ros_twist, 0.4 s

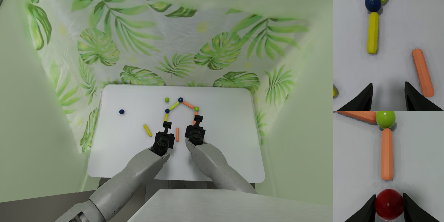R 449 -95 35, 62 -14 -78, -22 -98 0, 34. L 400 72 65, 59 -13 -79, -21 -98 0, 41. Base. Head 0 66. Camera 159 63 984, 39 1 -92, 0 -100 -1

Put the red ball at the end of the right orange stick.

right_twist: {linear: {x: 0.000, y: 0.009, z: -0.028}, angular: {x: 0.01, y: 0.02, z: 0.00}}
right_gripper: {position: 0.023}
left_twist: {linear: {x: 0.000, y: 0.000, z: 0.000}, angular: {x: 0.00, y: 0.00, z: 0.00}}
left_gripper: {position: 0.042}
cmd_vel: {linear: {x: 0.000, y: 0.000}, angular: {z: 0.000}}
head: {pan: 0.00, tilt: 0.00}
